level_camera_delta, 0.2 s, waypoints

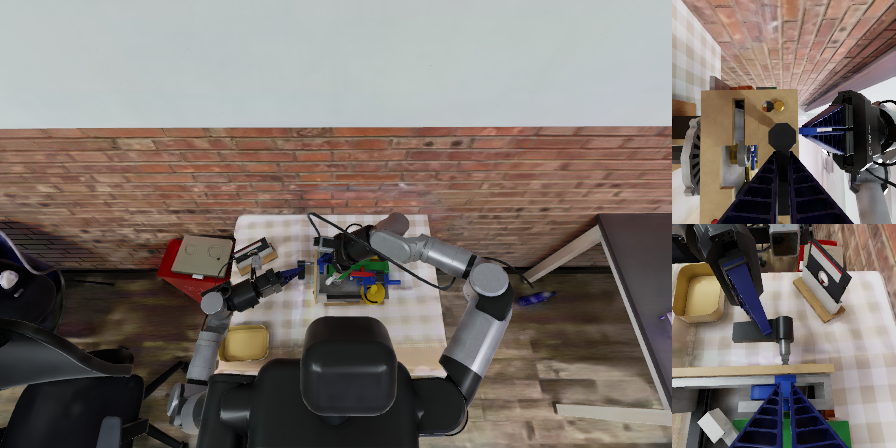R -44 1025 384, -70 71 1, -1 -2 100, 8. L -114 1059 365, 87 0 49, 0 -100 1, 10. Camera 1296, 0 89 45, 100 0 0

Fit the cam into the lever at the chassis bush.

R500500500500500500492 L512499499499500500493
